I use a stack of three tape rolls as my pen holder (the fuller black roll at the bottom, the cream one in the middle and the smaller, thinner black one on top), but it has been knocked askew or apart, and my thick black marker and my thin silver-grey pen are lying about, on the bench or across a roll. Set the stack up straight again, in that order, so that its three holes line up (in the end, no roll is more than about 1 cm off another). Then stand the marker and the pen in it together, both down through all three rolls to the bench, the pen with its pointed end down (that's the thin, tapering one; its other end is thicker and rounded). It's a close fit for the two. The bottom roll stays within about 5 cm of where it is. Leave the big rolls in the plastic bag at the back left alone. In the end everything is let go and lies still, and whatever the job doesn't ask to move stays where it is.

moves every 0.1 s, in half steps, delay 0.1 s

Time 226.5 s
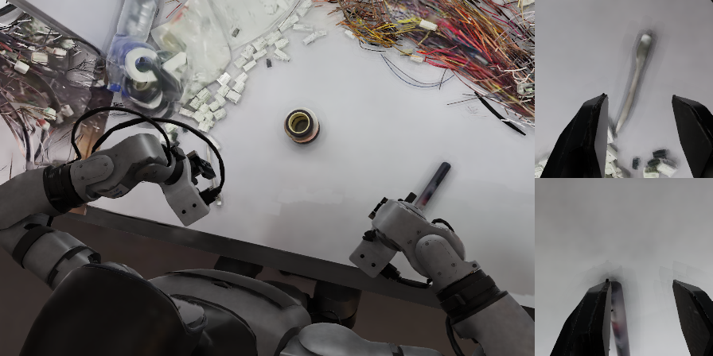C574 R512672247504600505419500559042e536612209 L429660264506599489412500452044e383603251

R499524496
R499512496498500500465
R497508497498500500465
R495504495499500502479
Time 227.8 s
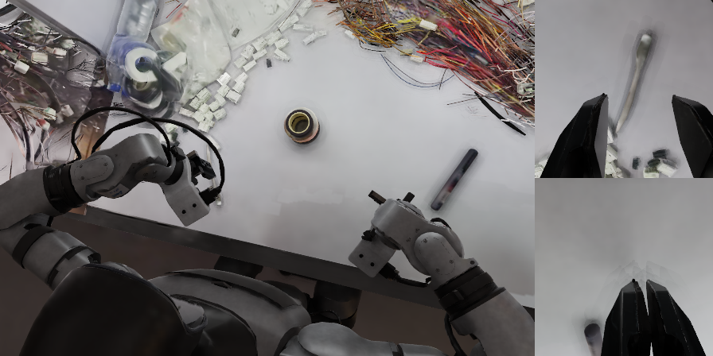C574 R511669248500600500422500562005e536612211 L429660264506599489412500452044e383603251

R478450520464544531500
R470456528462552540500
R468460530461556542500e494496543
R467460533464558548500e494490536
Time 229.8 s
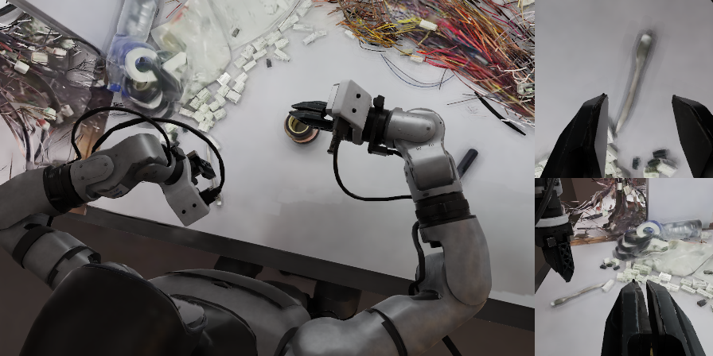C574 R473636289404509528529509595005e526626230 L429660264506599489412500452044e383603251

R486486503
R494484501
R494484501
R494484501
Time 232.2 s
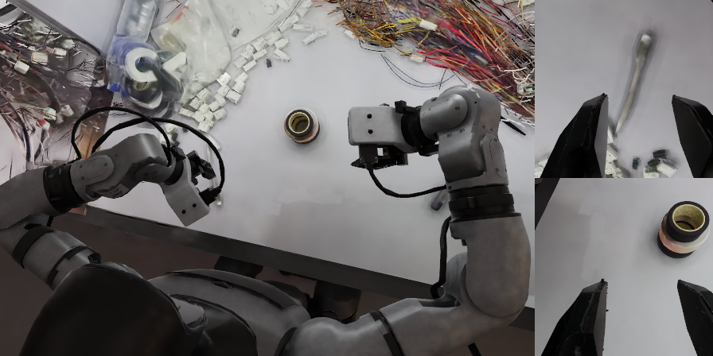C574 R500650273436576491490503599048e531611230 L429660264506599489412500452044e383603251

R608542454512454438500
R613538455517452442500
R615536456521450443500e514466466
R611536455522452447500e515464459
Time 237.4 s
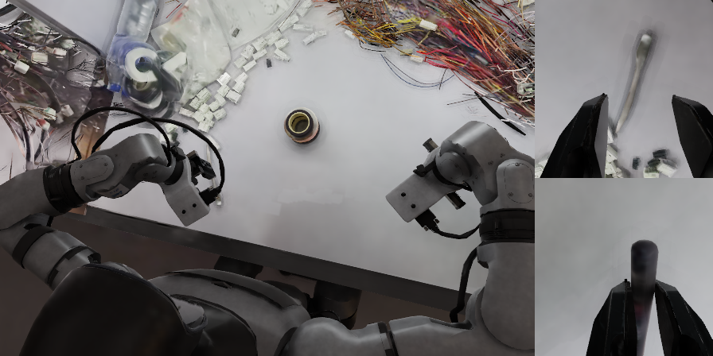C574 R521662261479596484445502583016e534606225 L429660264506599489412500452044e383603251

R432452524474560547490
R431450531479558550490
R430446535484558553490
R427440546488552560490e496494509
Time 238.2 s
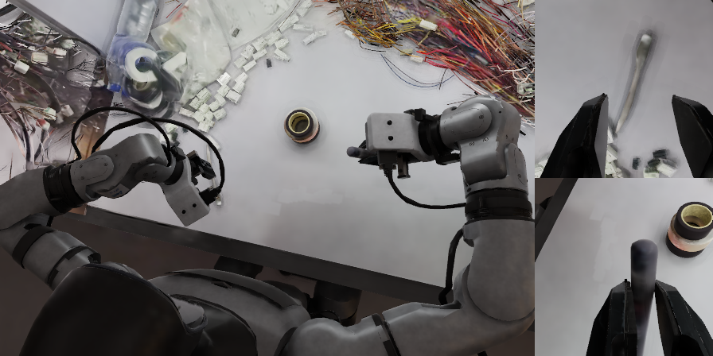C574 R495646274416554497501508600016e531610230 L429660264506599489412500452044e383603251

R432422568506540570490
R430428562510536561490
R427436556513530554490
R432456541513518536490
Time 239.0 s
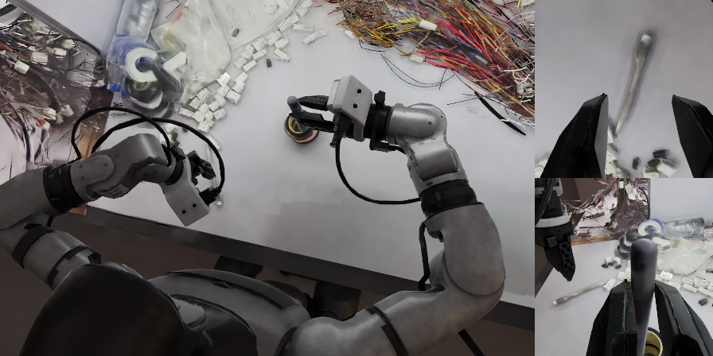C574 R473636289404510526527511596016e528619233 L429660264506599489412500452044e383603251

R493488504506498499490
R499486502
R498484500506498501490
R498484500506498501490
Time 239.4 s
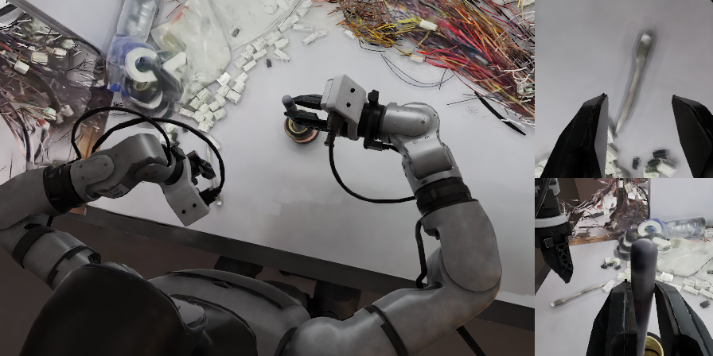C574 R472636289404510525526511596016e527619234 L429660264506599489412500452044e383603251

R498484500506498501490
R500486502
R500490502
R500494502
hold
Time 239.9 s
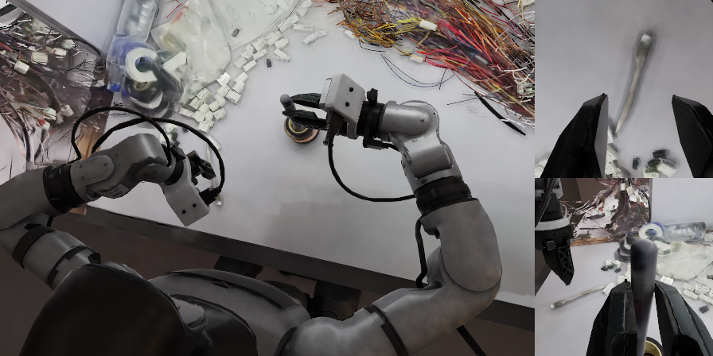C574 R472635290404509525526509596016e527619234 L429660264506599489412500452044e383603251

hold
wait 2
R500504498506500499490
R498508499512500497490
R495524497514500499490
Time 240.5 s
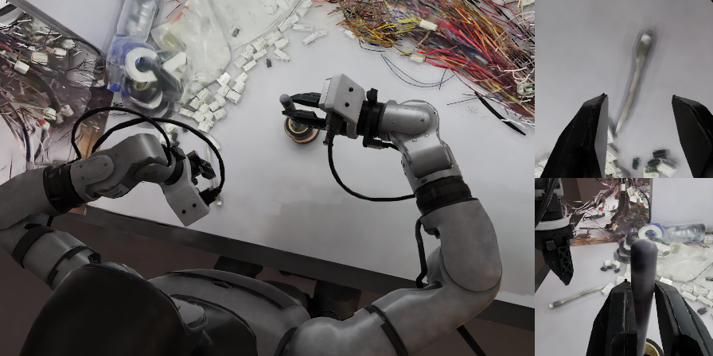C574 R472635289404509525525505597016e527620234 L429660264506599489412500452044e383603251

R495538497514500499490
R498552499508502500490
R501560498
R503564497500500502490
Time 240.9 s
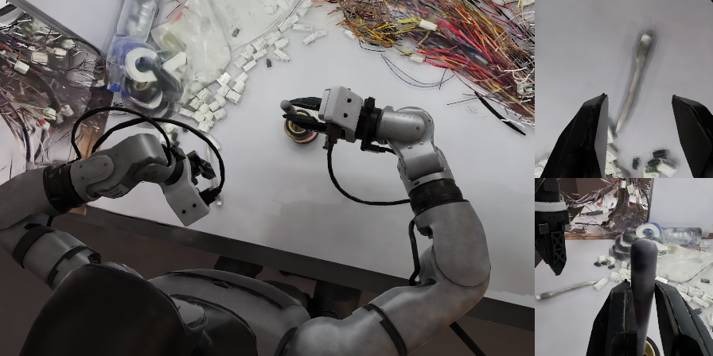C574 R471642289404507526526498597016e524625234 L429660264506599489412500452044e383603251

R507564496
R509554496499500504490
R511544495499500504490
R509528496499502506490
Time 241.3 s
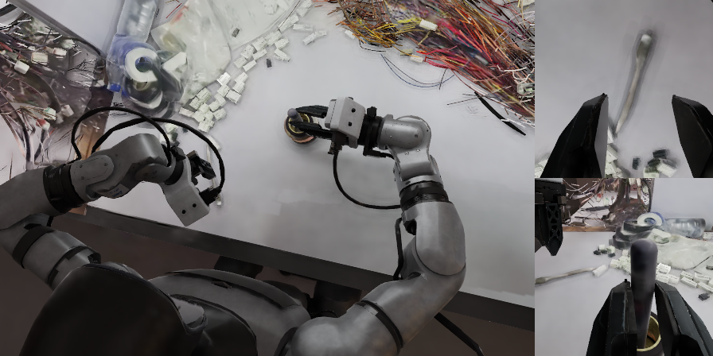C574 R472650289403504525525498597016e520630235 L429660264506599489412500452044e383603251

R508520498
R503512497
R499510496
R499508494498498500517
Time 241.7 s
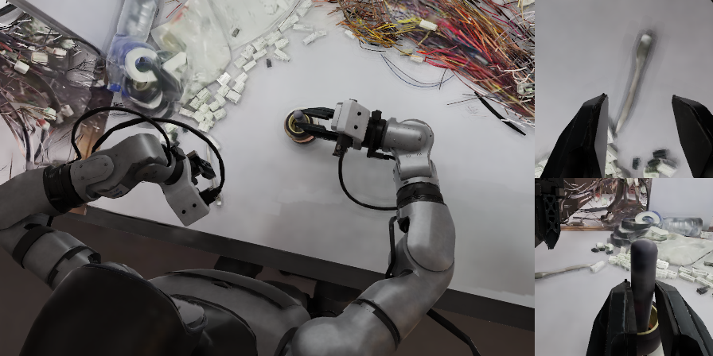C574 R473652289404503527526497596016e518632235 L429660264506599489412500452044e383603251

R497508495498498500517
R497508497496500501512
R495506495
R497506495
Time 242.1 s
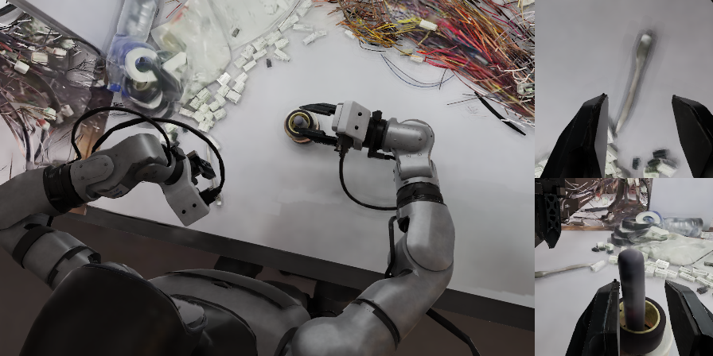C574 R473652289404502526526497596031e518632235 L429660264506599489412500452044e383603251

R499506496
R501504498
R502504500
hold
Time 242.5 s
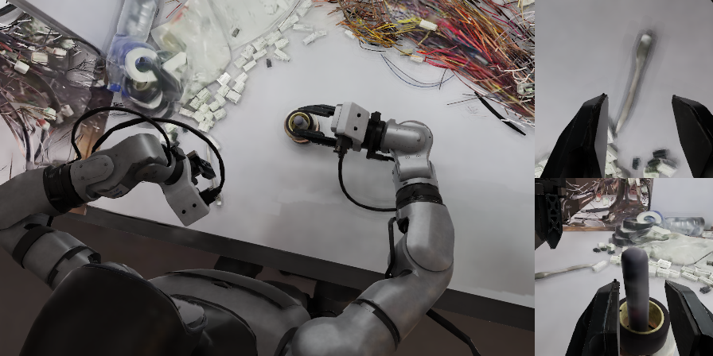C574 R473653288403502526526499597031e518632235 L429660264506599489412500452044e383603251

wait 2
R508500498
R518498496
R541494490 L501512496507508503492
R563490487500504500500 L503526493512516505492
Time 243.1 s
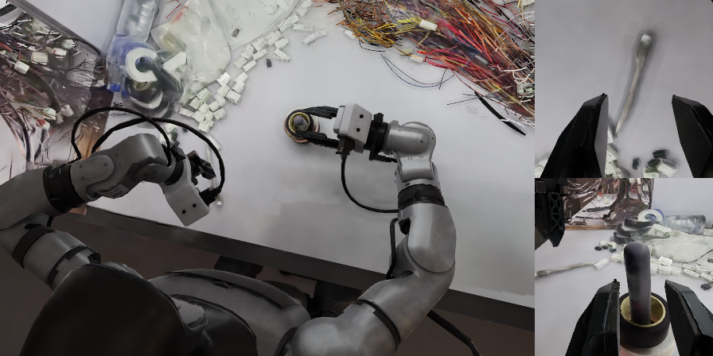C574 R475653287403503526526499597031e519632233 L429660264506599490412500452041e384604251

R589484487499512496519 L504552489521526509495
R607482485498518492519 L504570489528530512500
R611478484496522491510 L501566494523522509500
R607478485494522491500 L500554502517514504500
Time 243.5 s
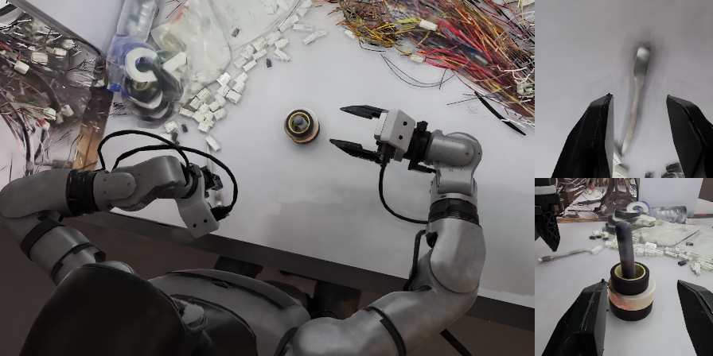C574 R494651284407509535535500594049e525628229 L430671261499600500406499467036e385608254

R582480489494518493500 L497534505509506502500
R558486494497514495500 L499520502
R533492498498508499500 L499508502502500500464
R515496501 L500504500502500500464
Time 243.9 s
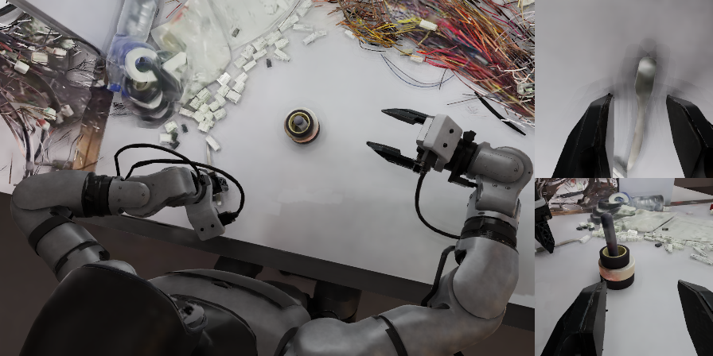C574 R505649283410513542543502590049e529625225 L430675262499600505405500470021e387612255

R509498502 L497504497498500500479
R504496501 L497504497498500500490
R504496501 L497504495498500500490
R504496501 L499504494498500500490
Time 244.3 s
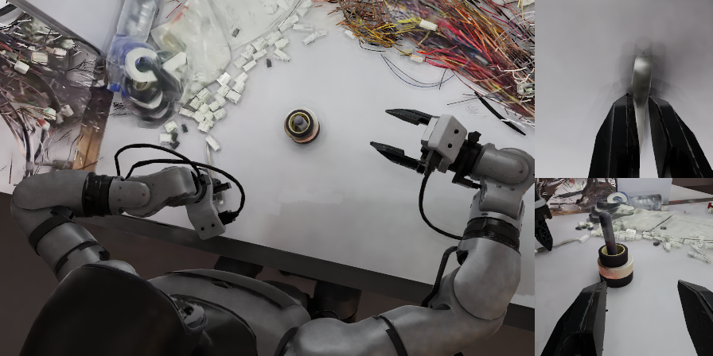C574 R506649283410513542543502590049e530624224 L430675262499600505405500470010e387612255

R504498501 L499504494
L497504497
L497504497
L497504495
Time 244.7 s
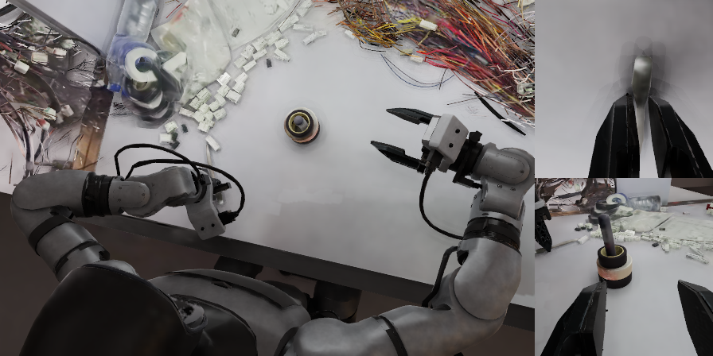C574 R506648283411513543544502590049e530624224 L430675262499600505405500470010e387612255

L499504494
L499504494
L497504495
L497504497
L497504495
L497504495
L499504494
L497504497
L497504497
L497494495
L499482494496498499491
L499456496493496497491
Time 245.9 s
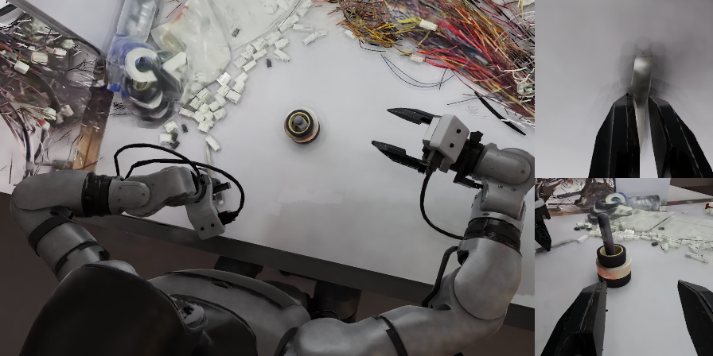C574 R506648283411513543544502590049e530624224 L429675262499600505405500468010e386610254

L506434499489496496491
L515424505477488491491
L527424510466480486491
L536426522454466480491
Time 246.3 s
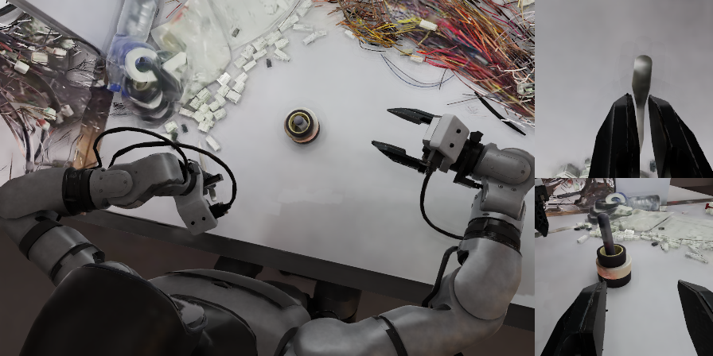C574 R506648283411513543544502590049e530624224 L431663264502600494408500462010e386606254

L547428532446458474491
L552426539445454466491
L552422545446452463491
L552422547451452458491
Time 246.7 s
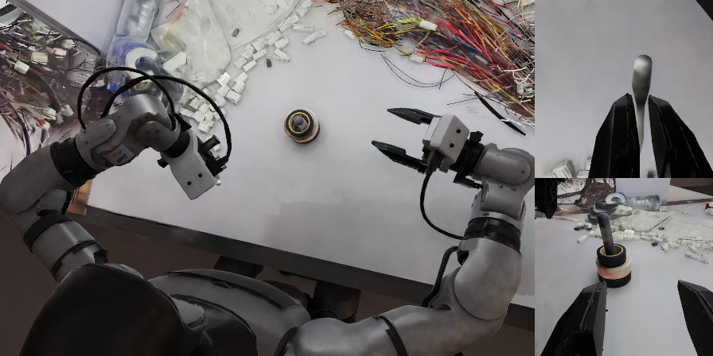C574 R506648283411513543544502590049e530624224 L438652270523591465421497439010e389605258

L555422549454452453491
L555430549457454449491
L555438549456456447491
L553444551462458443491
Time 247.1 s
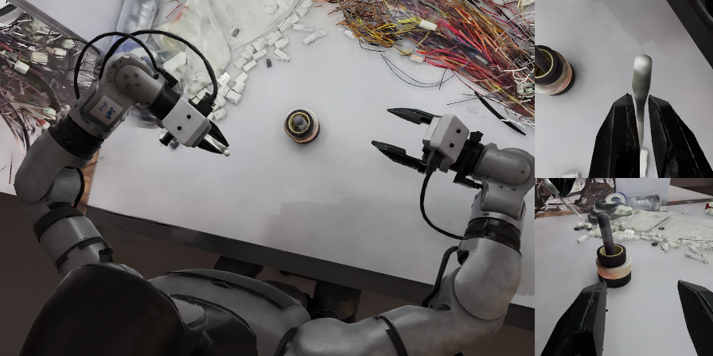C574 R506648283411513543544502590049e530624224 L448642277556568453440494420010e393609261

L552444553465458440491
L550444554471456437491
L550442554472456435491
L554446545479462439491
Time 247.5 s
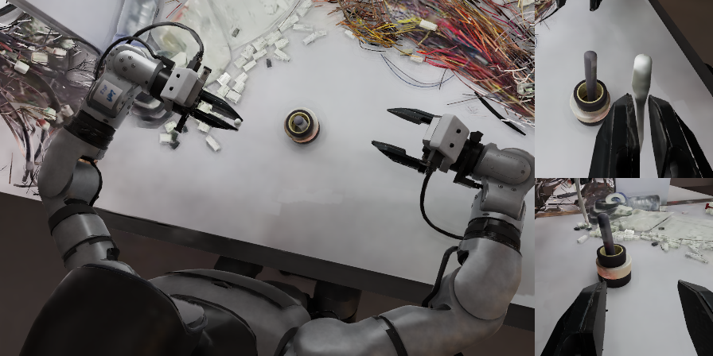C574 R506648283411513543544502590049e530624224 L456636286585534461461492408010e396615262

L556450538485468446491
L558464521496480464491e514516505
L561476506499488478491
L548486495502496489491
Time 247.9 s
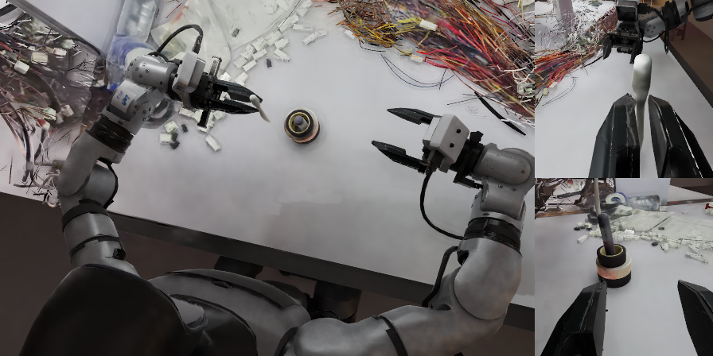C574 R506648283411513543544502590049e530624224 L466633290596512473474492404010e398620262

L539488491503500493491
L519488495
L510486498
L504484501
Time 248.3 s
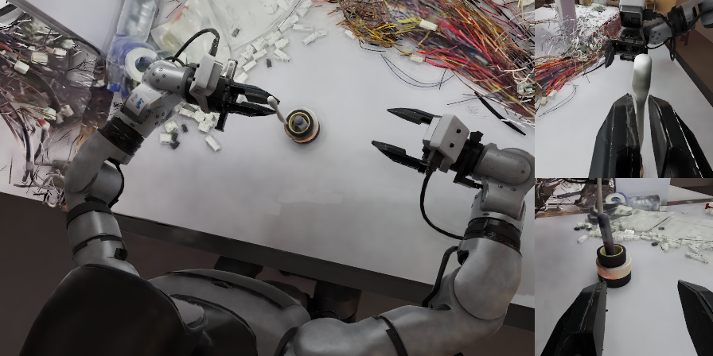C574 R506648283411513543544502590049e530624224 L471634289596510473474492404010e399621263

L504484501
L504484501
L502488500
L502492500
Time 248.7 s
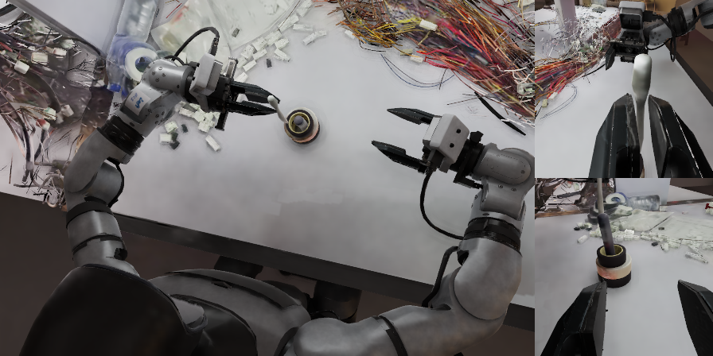C574 R506648283411513543544502590049e530624224 L471633289596510473474493404010e399621263

L500492500
L500494502
L500496502
hold
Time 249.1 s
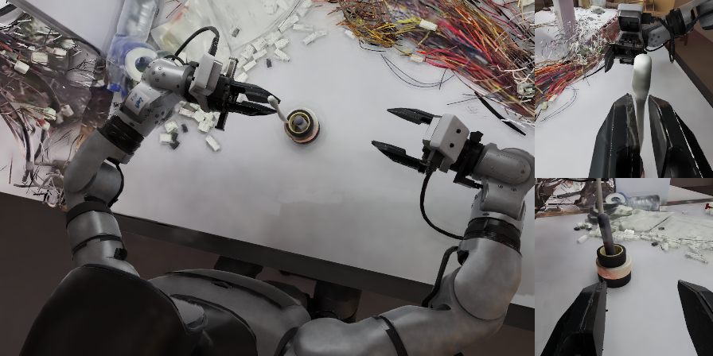C574 R506648283411513543544502590049e530624224 L471632289596509473473494404010e400621263

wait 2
L504504501
L508508500504500501491
L511518502507500503491
L513530501509500504491
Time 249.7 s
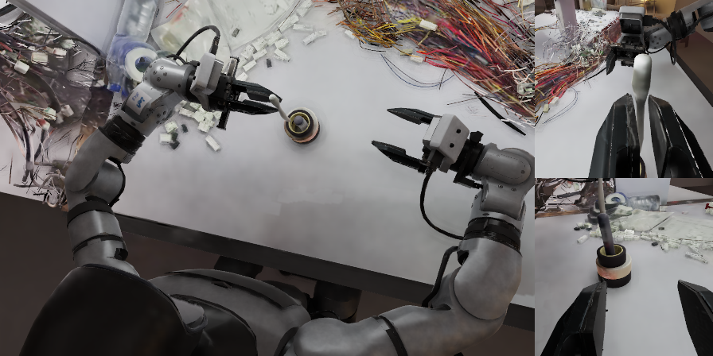C574 R506648283411513543544502590049e530624224 L472632289596509473474495404010e400622263

L508546500507500504491
L501556498
L498566499
L497570497
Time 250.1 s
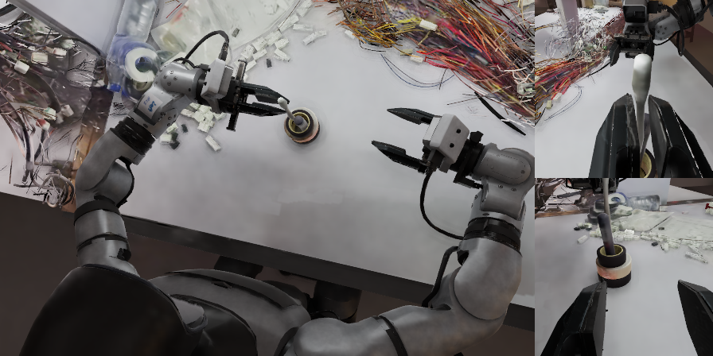C574 R506648283411513543544502590049e530624224 L474639289596509475475498403010e403625263

L495574497
L493574497
L493566497
L493558496
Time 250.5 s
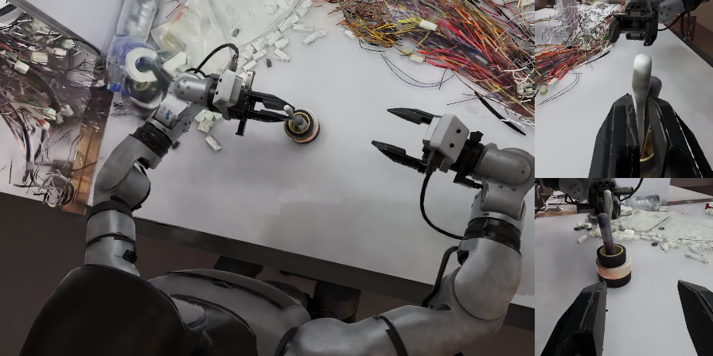C574 R506648283411513543544502590049e530624224 L474649290596509475475499403010e407630262

L494544493
L494532493
L496522493499502504514
L498516490499504504512
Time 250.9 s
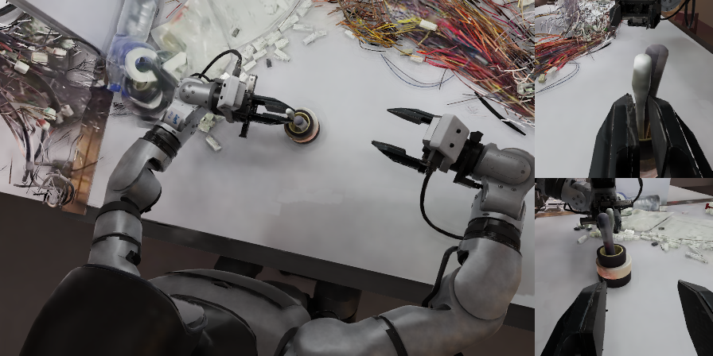C574 R506648283411513543544502590049e530624224 L473654290597510476476499403012e410633262

L500514490499504504508
L500514490
L500512492
L500510492
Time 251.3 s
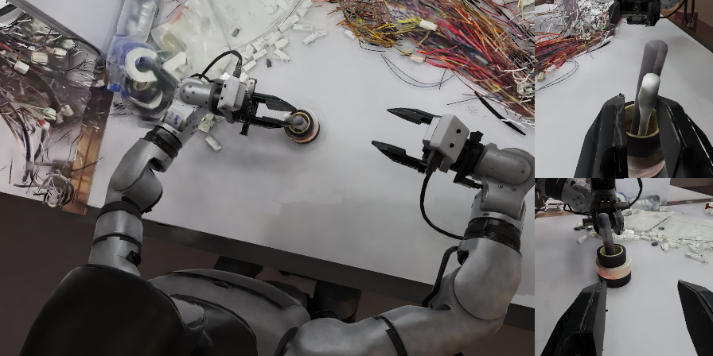C574 R506648283411513543544502590049e530624224 L473654290596510475475499403020e410633262

L499508494
L499506496
hold
hold
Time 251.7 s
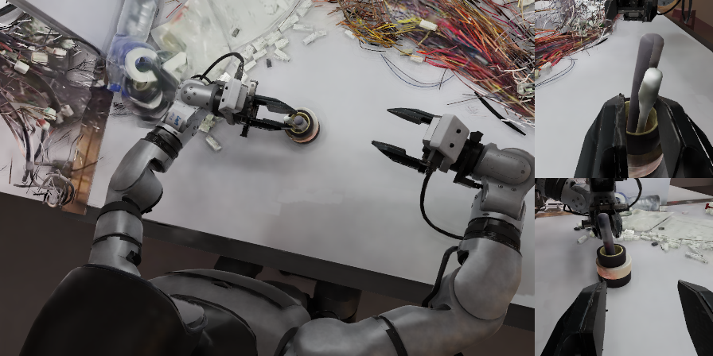C574 R506648283411513543544502590049e530624224 L473655289596511474474498403020e410633261

hold
hold
L490498502
L481496505
L455484509500498500540
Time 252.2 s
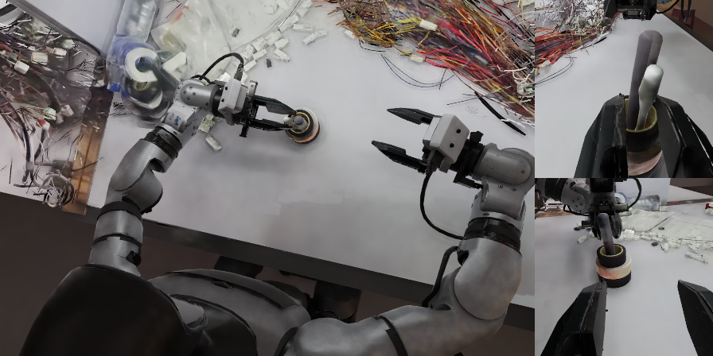C574 R506648283411513543544502590049e530624224 L472656289595512473473498404020e408632261

L433472512500498500540
L416454500500498500540
L410442486502500500525
L427444480501500498513
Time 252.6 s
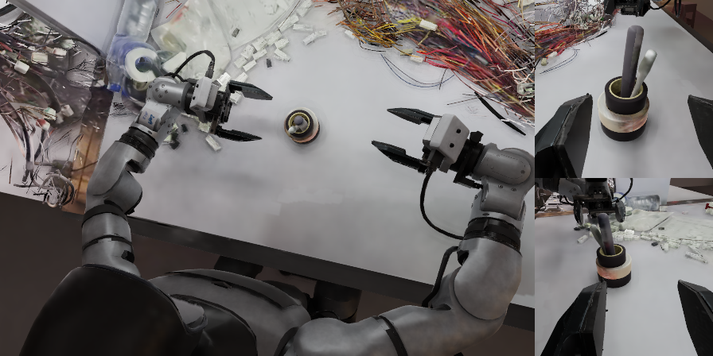C574 R506648283411513543544502590049e530624224 L456651289595516475475498403076e400629259

L457452482
L481468490
L492480500
L499488502
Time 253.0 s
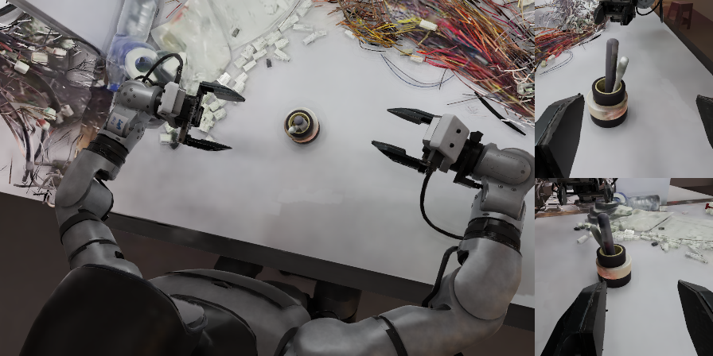C574 R506648283411513543544502590049e530624224 L451646286595515473473498404079e392625256

L497492505
L497492505
L497492507
L497494505
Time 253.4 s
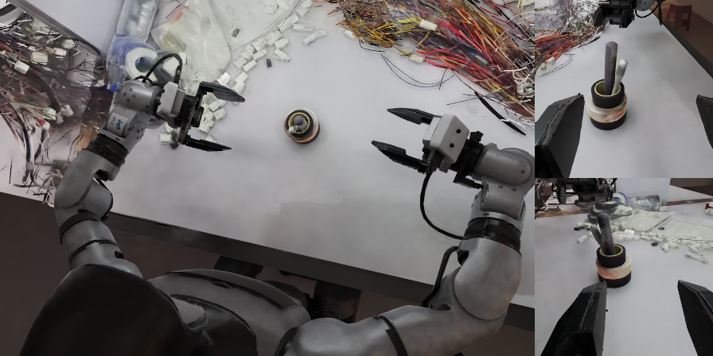C574 R506648283411513543544502590049e530624224 L451645286595514474474499404079e392625256

L499496504
hold
hold
hold
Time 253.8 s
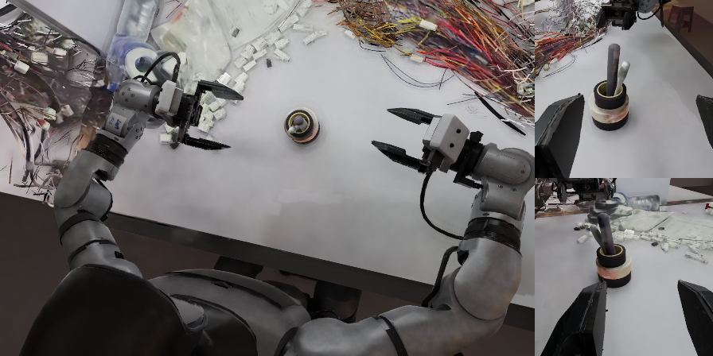C574 R506648283411513543544502590049e530624224 L450645287596514474474499403079e392625256

hold
hold
hold
hold
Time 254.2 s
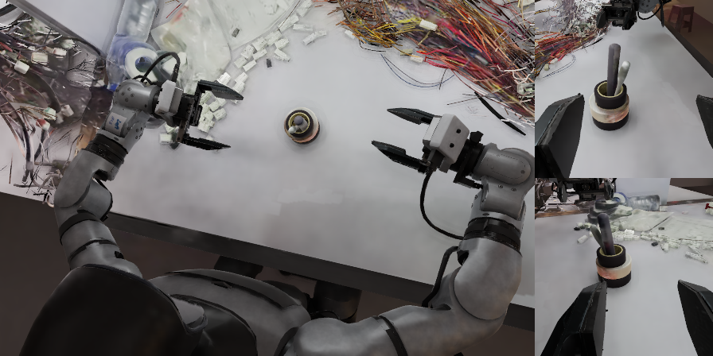C574 R506648283411513543544502590049e530624224 L450645287596514474474499403079e392625256

hold
hold
hold
hold
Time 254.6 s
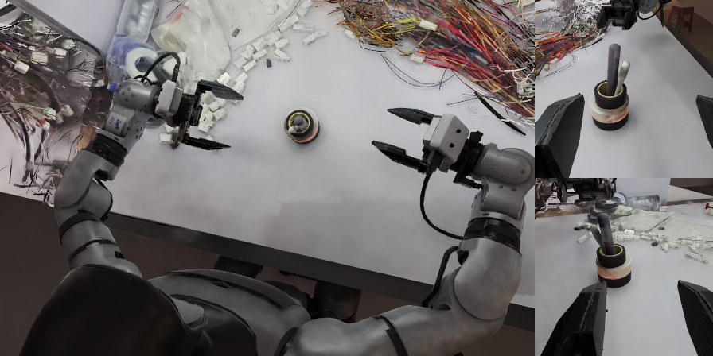C574 R506648283411513543544502590049e530624224 L450645287596514474474499403079e392625256

hold
hold
hold
hold
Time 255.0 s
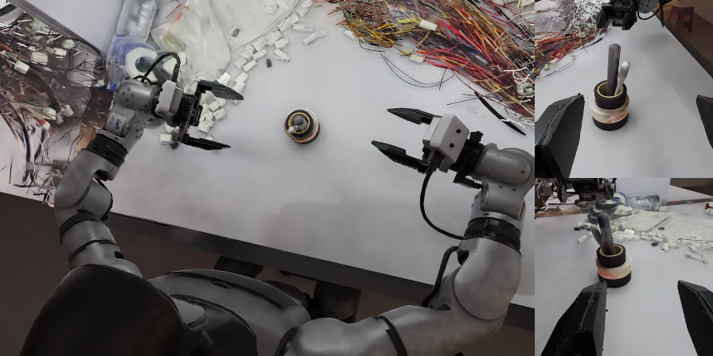C574 R506648283411513543544502590049e530624224 L450645287596514474474499403079e392625256

done
